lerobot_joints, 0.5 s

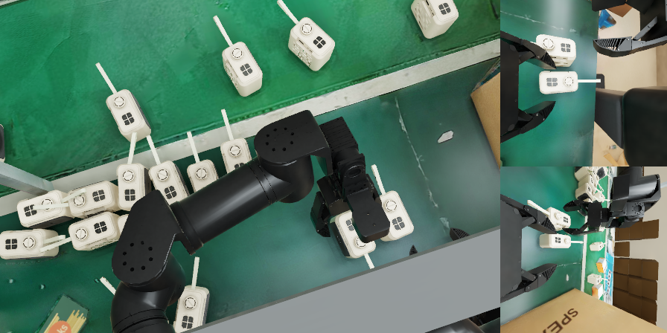R joints 110 -23 -6 -159 -8 -15 -19, 146 -251 136, 87 0 -50, 0 -100 1, 71. L joints 107 179 90 -83 6 -11 -92, 229 -137 72, -46 3 -89, 6 100 0, 75. Camera 244 53 1150, 14 -6 -99, -40 -92 0
{"right_j1.pos": 110.3, "right_j2.pos": -22.7, "right_j3.pos": -6.0, "right_j4.pos": -159.1, "right_j5.pos": -8.2, "right_j6.pos": -15.3, "right_j7.pos": -18.6, "right_grip.pos": 75, "left_j1.pos": 106.9, "left_j2.pos": 179.2, "left_j3.pos": 89.7, "left_j4.pos": -83.3, "left_j5.pos": 6.0, "left_j6.pos": -10.7, "left_j7.pos": -92.4, "left_grip.pos": 79}

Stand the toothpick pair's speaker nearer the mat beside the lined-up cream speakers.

{"right_j1.pos": 110.3, "right_j2.pos": -22.7, "right_j3.pos": -6.0, "right_j4.pos": -159.1, "right_j5.pos": -8.2, "right_j6.pos": -15.3, "right_j7.pos": -18.6, "right_grip.pos": 75, "left_j1.pos": 97.9, "left_j2.pos": 179.3, "left_j3.pos": 90.9, "left_j4.pos": -83.9, "left_j5.pos": 15.2, "left_j6.pos": -9.7, "left_j7.pos": -94.5, "left_grip.pos": 79}
